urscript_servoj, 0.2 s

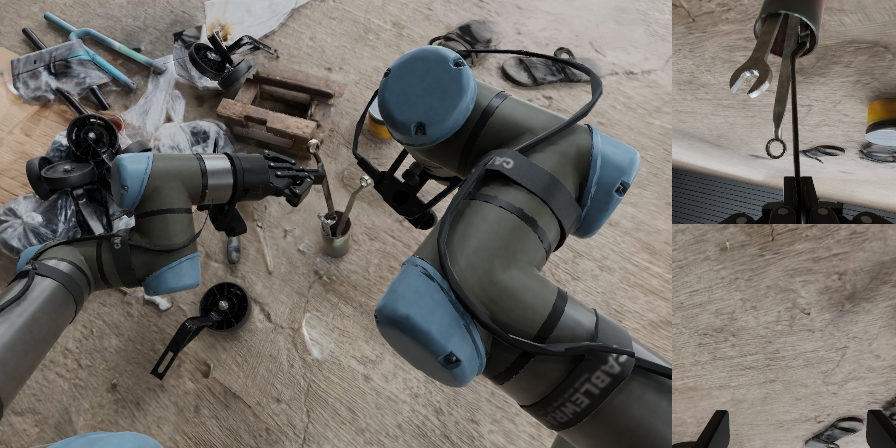R joints -40 -78 -99 -100 61 -77, 442 -183 370, 30 -36 -88, 77 64 0, 88. L joints -81 -94 -127 -27 33 229, 526 34 248, 34 -78 -53, 84 51 -21, 6. Camera 108 7 895, 45 -1 -89, -2 -100 0
servoj([-0.6902, -1.3652, -1.7235, -1.7412, 1.0680, -1.3526]) # right
rq_move(0) # right
servoj([-1.4141, -1.6394, -2.2087, -0.4746, 0.5821, 4.0051]) # left
rq_move(237) # left

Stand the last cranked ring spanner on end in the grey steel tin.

servoj([-1.4137, -1.6674, -2.2260, -0.4319, 0.5811, 4.0058]) # left
rq_move(255) # left
